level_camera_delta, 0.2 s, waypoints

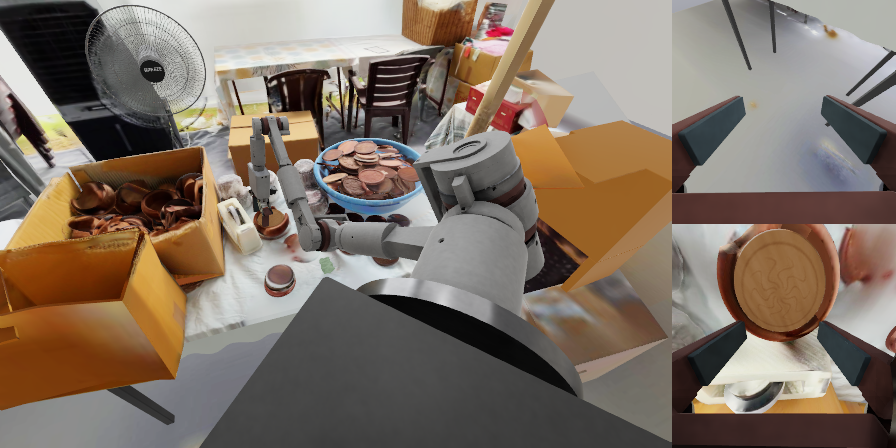R -248 668 712, -12 99 -8, 51 0 -86, 76. L -713 809 -109, -65 66 37, 48 -2 88, 78. Base. Head -60 44. Camera 727, 0 70 72, 100 0 0

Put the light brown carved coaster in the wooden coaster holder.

R503480494503500495501 L500500500500500500500 B500500500 E500500
